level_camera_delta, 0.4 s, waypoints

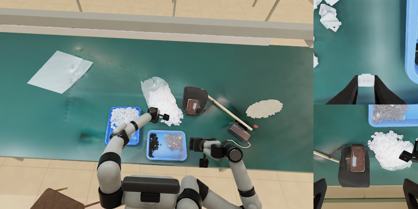R 258 875 358, 1 83 55, -100 -1 3, 89. L 12 1150 633, 1 100 0, -17 0 -99, 18. Camera 1215, 2 82 57, 100 -3 0

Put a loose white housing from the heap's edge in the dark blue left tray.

L386496407500486501497
